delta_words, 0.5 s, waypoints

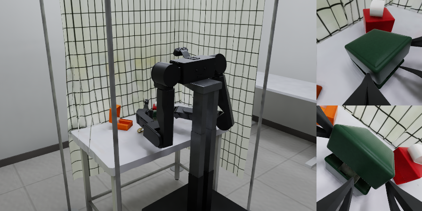R 24 764 1869, -69 42 59, 40 -46 79, 52. L -71 750 1830, 18 48 86, 98 -1 -20, 0. Camera 834, 0 34 94, 100 0 0

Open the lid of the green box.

R left 5 up 15 away 6 tipleft 1 close 1 L up 16 away 10 tipaway 1
